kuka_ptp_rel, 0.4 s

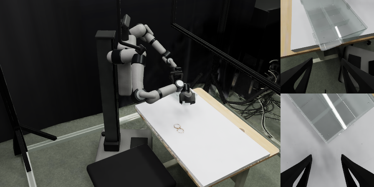R joints -10 50 -24 -123 -19 32 -76, 469 -133 50, 1 42 -91, 100 0 1, 61. L joints -26 70 -55 -108 28 -2 -36, 427 146 39, 19 -74 -65, -97 -25 1, 60. Torso joints 560. Base. Camera 203 -1732 1220, -3 82 -56, 100 4 0

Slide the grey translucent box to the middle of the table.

R: PTP_REL {A1 -0.16, A2 -6.18, A3 -3.61, A4 4.27, A5 -2.85, A6 1.97, A7 1.62}
R: GRIP(60.1)
L: PTP_REL {A1 0.71, A2 -3.60, A3 0.19, A4 1.12, A5 -1.54, A6 1.55, A7 0.91}
L: GRIP(59.9)
